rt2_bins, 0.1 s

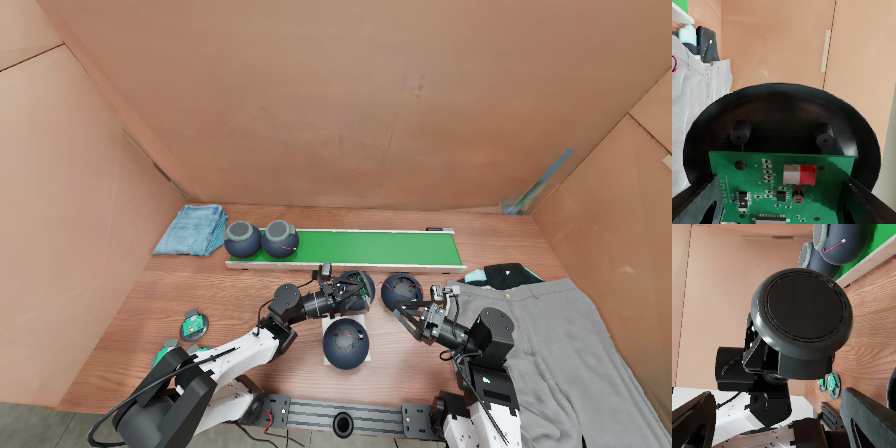R 190 -116 272, 44 89 -8, 12 -15 -98, 65. L 246 -22 245, 36 -93 3, 0 3 100, 56. Camera -46 13 850, 64 5 -76, 6 -100 -1

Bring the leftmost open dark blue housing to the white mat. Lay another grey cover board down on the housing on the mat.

0 128 129 128 128 128 128 78 128 125 128 126 127 127 133
